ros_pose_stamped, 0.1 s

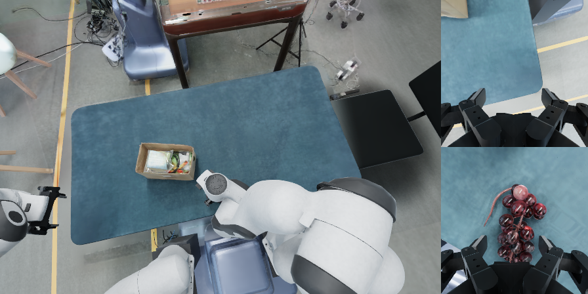R 245 0 37, -1 1 -100, 57 -82 -1, 78. L 279 541 287, -4 1 -100, -97 23 4, 85. Camera 160 0 1022, 30 -6 -95, -20 -98 0
right_pose: {position: {x: 0.2451, y: 0.0002, z: 0.0367}, orientation: {x: -0.954, y: -0.299, z: 0.004, w: 0.005}}
right_gripper: {position: 0.0779}
left_pose: {position: {x: 0.2795, y: 0.5412, z: 0.2870}, orientation: {x: 0.619, y: -0.785, z: -0.016, w: 0.014}}
left_gripper: {position: 0.0847}

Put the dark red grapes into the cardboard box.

right_pose: {position: {x: 0.2504, y: -0.0013, z: 0.0368}, orientation: {x: -0.954, y: -0.299, z: 0.001, w: 0.000}}
right_gripper: {position: 0.0741}
left_pose: {position: {x: 0.2794, y: 0.5413, z: 0.2870}, orientation: {x: 0.619, y: -0.785, z: -0.016, w: 0.014}}
left_gripper: {position: 0.0849}
